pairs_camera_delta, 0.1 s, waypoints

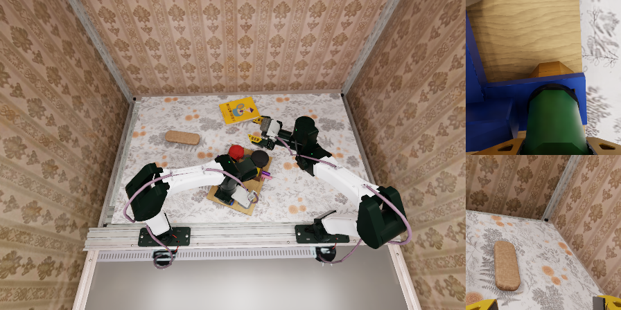R 73 -92 813, -89 -32 31, 35 -94 3, 47. L -16 162 914, 0 48 88, -47 77 -43, 26. Camera 958, -3 -49 -87

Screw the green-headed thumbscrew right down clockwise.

R: position x=+0 y=+0 z=+1 rotation rx=-0.3 ry=-0.3 rz=+0.2 grip=+1 | L: position x=+2 y=+2 z=+1 rotation rx=-0.2 ry=+6.5 rz=+11.3 grip=-2
